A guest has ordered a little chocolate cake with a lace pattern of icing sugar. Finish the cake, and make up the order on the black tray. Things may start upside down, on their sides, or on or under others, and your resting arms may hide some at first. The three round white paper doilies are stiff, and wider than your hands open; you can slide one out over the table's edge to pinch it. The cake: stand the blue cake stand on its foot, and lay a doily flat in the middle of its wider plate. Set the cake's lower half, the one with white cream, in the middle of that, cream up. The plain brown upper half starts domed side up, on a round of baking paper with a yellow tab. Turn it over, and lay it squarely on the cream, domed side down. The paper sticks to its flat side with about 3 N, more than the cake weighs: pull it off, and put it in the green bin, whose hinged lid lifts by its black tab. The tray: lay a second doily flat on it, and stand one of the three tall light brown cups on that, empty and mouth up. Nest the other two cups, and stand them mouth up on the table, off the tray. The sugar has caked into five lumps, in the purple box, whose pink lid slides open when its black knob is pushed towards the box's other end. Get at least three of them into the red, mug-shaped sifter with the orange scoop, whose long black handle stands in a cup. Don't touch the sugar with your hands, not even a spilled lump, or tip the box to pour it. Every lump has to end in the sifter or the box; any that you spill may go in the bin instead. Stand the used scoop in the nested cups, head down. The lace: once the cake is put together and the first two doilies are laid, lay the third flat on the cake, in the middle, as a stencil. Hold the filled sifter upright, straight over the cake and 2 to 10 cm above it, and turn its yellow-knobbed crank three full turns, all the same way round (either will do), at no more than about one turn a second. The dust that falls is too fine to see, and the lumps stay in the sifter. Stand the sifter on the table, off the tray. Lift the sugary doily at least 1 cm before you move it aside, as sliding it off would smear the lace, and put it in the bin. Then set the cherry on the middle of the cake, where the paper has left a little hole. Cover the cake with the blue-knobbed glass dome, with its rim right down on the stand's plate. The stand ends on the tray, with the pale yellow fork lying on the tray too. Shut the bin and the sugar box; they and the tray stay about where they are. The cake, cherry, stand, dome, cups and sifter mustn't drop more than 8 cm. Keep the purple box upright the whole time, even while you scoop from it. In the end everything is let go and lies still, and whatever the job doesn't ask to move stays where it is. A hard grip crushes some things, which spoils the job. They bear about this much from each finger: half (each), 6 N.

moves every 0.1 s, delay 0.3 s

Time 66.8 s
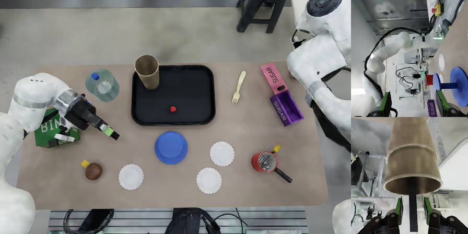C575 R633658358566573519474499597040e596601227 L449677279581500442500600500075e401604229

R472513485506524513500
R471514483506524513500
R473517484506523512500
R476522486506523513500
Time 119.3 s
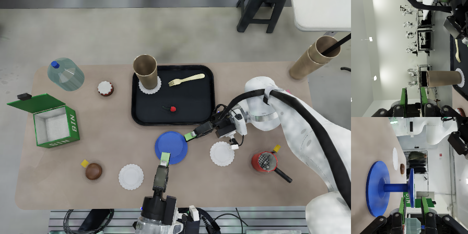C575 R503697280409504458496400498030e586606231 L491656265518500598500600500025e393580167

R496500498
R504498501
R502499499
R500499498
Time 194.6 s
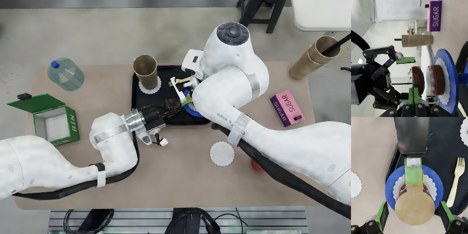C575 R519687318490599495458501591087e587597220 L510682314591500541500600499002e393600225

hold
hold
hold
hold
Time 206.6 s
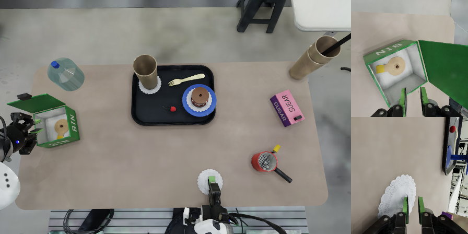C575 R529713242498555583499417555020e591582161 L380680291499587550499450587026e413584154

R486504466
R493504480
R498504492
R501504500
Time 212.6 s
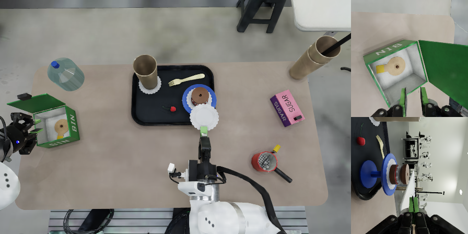C575 R520677294503510599500400510002e583583179 L380680291499587550499450587026e413584154

R499503523503500500498
R500501508
R500497496
R501497497
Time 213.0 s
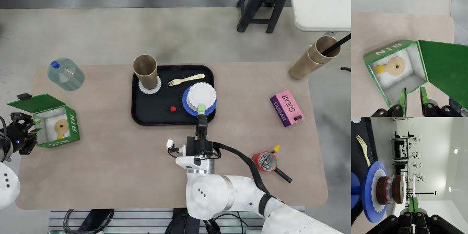C575 R519678310504500600500400500002e580586196 L380680291499587550499450587026e413584154

hold
hold
hold
hold
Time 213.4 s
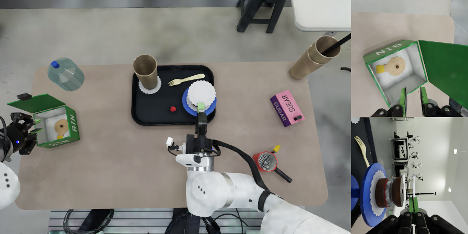C575 R519678309503501600500400501002e579587198 L380680291499587550499450587026e413584154

hold
R499507500
R497514501
R497516501
R497511502
R499504501
hold
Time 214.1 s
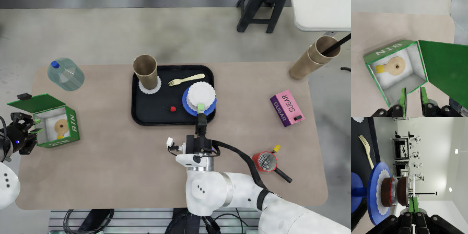C575 R518683309503501600500400501002e579588201 L380680291499587550499450587026e413584154

hold
hold
hold
hold
hold
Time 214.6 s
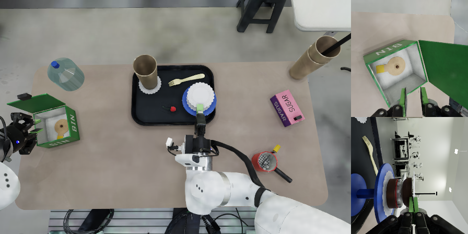C575 R518683310503501600500400501002e578589203 L380680291499587550499450587026e413584154

hold
R499500500500500500520
R499500500500500500520
R500500500500500500518
R501500500500500500509
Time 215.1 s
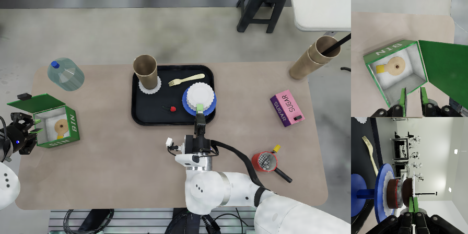C575 R518683310503501600500400501009e578589203 L380680291499587550499450587026e413584154

R502500478500502501500
R502501456500504502500
R514500453499515510500
R526500468498524518500
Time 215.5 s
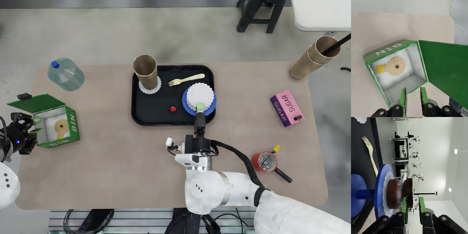C575 R518684308504501600501400501022e577589201 L380680291499587550499450587026e413584154

R532503483497529521500
R530505481499529522500
R531505478501530523500
R528505479502530523500
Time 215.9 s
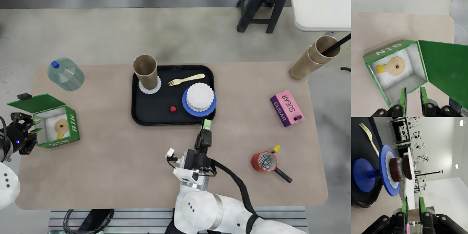C575 R527684294531507595523403500022e575588197 L380680291499587550499450587026e413584154

R528505481504529523500
R528505481505529523500
R529505481507529523500
R528503481507529523500
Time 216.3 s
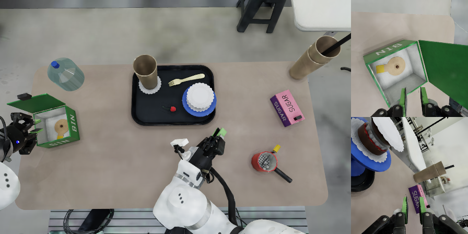C575 R542686284567523571553419476022e575588198 L380680291499587550499450587026e413584154

R527503480508529523500
R526504480509528523500
R526505482510528522500
R526505482510529522500
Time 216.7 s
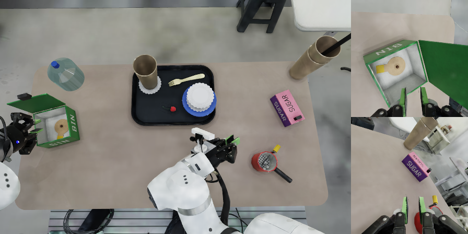C575 R552688277580539546560440447022e577587196 L380680291499587550499450587026e413584154

R525505481511529521500
R525504481511529521500
R524506480511529520500
R525505482511529520500
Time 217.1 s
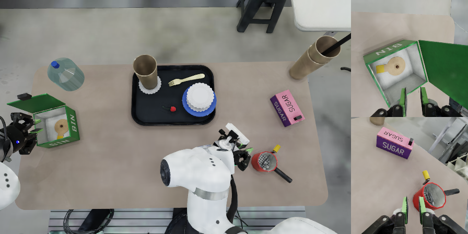C575 R563690271578560518544468416022e582584188 L380680291499587550499450587026e413584154

R524505483511529520500
R524505482511529520500
R524505482511530520500
R523505483511530519500
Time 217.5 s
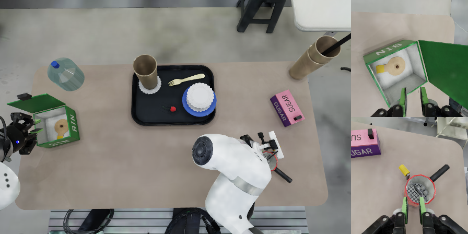C575 R575692262559581497503494400022e588582172 L380680291499587550499450587026e413584154

R522505484510530520500
R523504484510530520500
R521504485509527518500
R518504487507523515500
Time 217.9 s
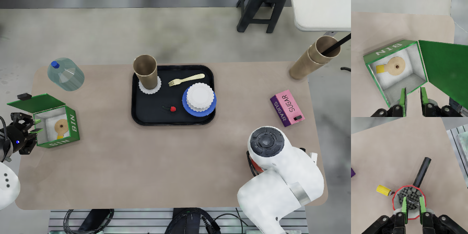C575 R585694255530595489458503409022e592583156 L380680291499587550499450587026e413584154

R508502493504512508500
R502500500502503502500
R497499502
hold
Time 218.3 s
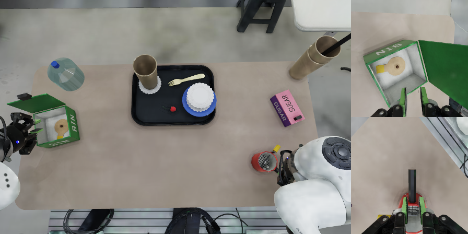C575 R591695251511599491436500423022e594585146 L380680291499587550499450587026e413584154

hold
hold
hold
hold
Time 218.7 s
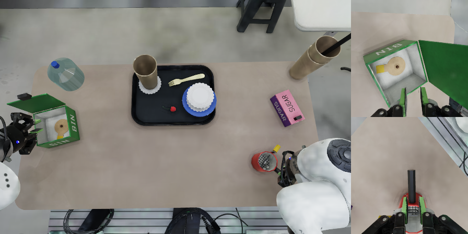C575 R590694251511599492436501423022e594585146 L380680291499587550499450587026e413584154

hold
R502508500500500500512
R503516499500500500512
R504523498500500500510
R503523498
R502519499
R502518499
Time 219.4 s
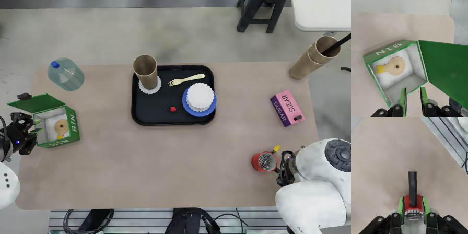C575 R592701251511599491436501423034e594585149 L380680291499587550499450587026e413584154

R501510499
R501503499
hold
hold
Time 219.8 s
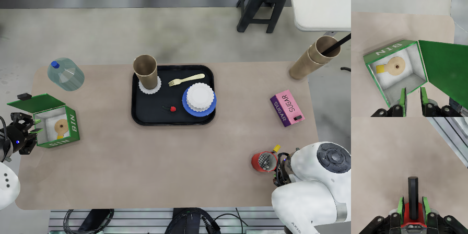C575 R592707251511599491436500423034e594584151 L380680291499587550499450587026e413584154

hold
hold
R500499499500500500466 L521495504505506497510
R500500500500500500466 L542491508510511494510
R500500500500500500469 L556489509513514491507
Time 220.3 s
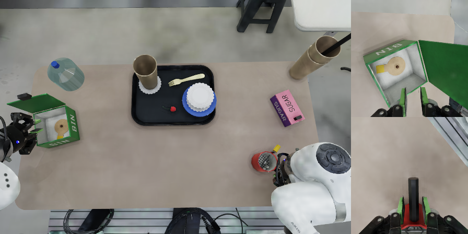C575 R592706251511599491436501423033e594584152 L381679291500586550500450586028e411584153

R500501500500500500478 L551492506512513492500
R497482503500497500483 L549491508512513492500
R493464507500493500483 L550491509512513492500
R480461520500482500483 L550492510512513492500
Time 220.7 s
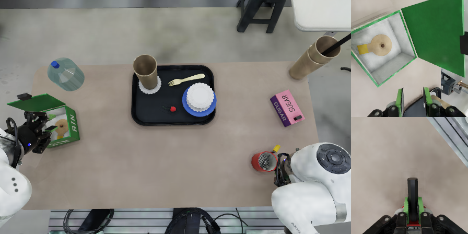C575 R592706251511599491436501423017e594584150 L399675294517578561508437578036e404583151

R470474530499472501490 L549491510512513492500
R465488538499469501490 L549491510512512492500
R467486540500469500490 L548490509512512493500
R467481537501469500490 L549491509512512493500
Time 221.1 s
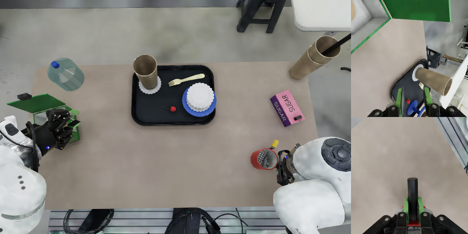C575 R585694257513599495458501409017e595584151 L421671297538563567514424563036e394582154

R466483535500469500490 L549492509511512492500
R468484537499469500490 L550492509511513492500
R468484538499469500490 L550491509512513493500
R466483537499468500490 L551491509512513493500
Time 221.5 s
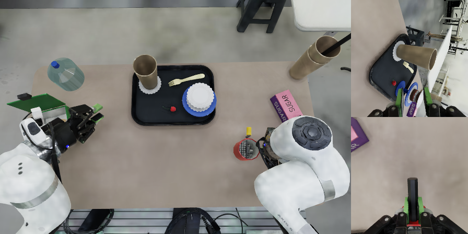C575 R571688272514599502504501400017e595582164 L442666301557546568515413546036e392580162

R466483536500468500490 L552493509512513493500
R466483538500468500490 L552493509511513492500
R467483538499468501490 L551492510511513492500
R466483539499468501490 L552492509511513493500
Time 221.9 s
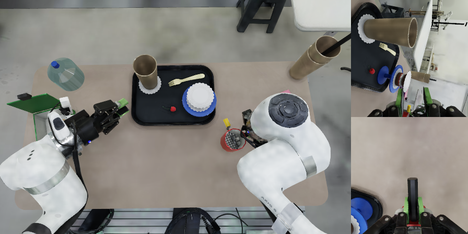C575 R555681289512599509555501416017e593581178 L467660305577524559512404524036e396580174

R466483538499468500490 L552492509511513493500
R465483537500468500490 L548494508510512493500
R465483537499468500490 L542495508509510494500
R466483538499468500490 L522499505505505497500
